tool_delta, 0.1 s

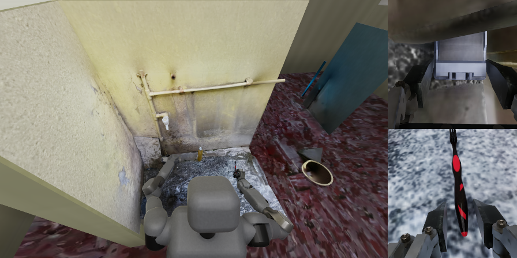R 440 1357 713, 8 67 74, 99 0 -11, 32. L -280 1333 844, -40 77 49, 2 -53 85, 56. Camera 1368, 1 72 70, 100 -1 0

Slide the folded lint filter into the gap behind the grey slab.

R500501503500500500501 L504499503501501499460
